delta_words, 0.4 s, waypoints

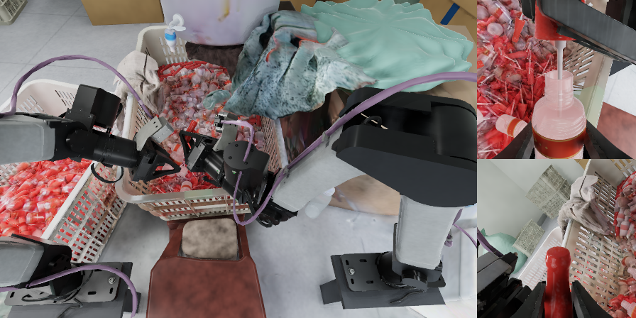R -98 411 340, -69 4 72, 52 73 45, 18. L -135 466 300, 76 63 16, 45 -33 -83, 29. Camera 912, 3 82 56, 100 -3 0

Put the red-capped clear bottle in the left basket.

R left 10 down 19 near 11 tipnear 1 close 18 L right 0 tipaway 0 close 29
